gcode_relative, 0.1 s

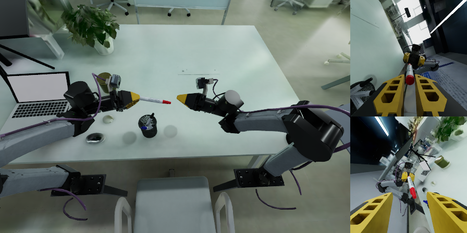R 273 -42 264, 24 96 17, 60 -1 -80, 59. L 275 128 265, 26 -96 -4, -38 -14 92, 15. Camera -84 6 728, 50 -4 -86, -4 -100 3

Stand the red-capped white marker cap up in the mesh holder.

T1 G91 G1 X-1.1 Y0.3 Z-0.4 A0.0 B-0.2 C0.0 S60.5
T2 G91 G1 X-0.4 Y-1.5 Z-0.8 A-0.7 B0.2 C0.0 S0.0
